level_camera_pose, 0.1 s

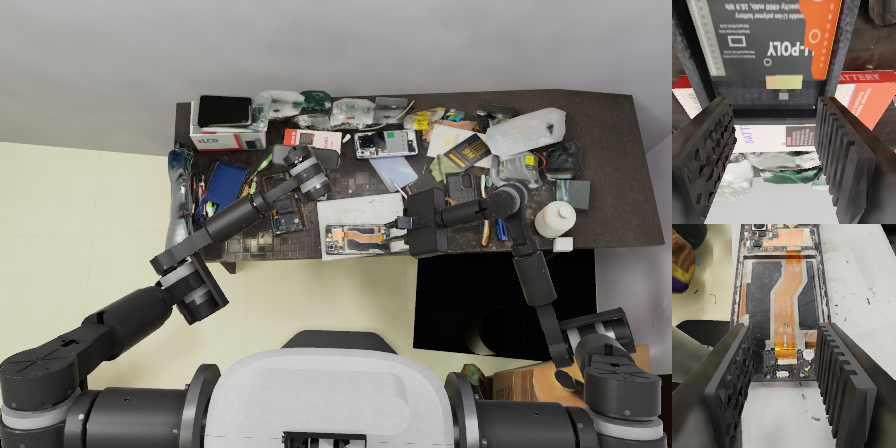R 117 1212 350, -71 71 0, 0 -1 100, 28. L -73 1218 543, 4 92 40, -99 0 12, 36. Camera 1280, -1 96 29, 100 1 0
R529803337429571500500499600028 L482805386504592540401500512036

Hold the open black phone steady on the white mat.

R529804337429571500499499600021 L482805386504592540401500512033
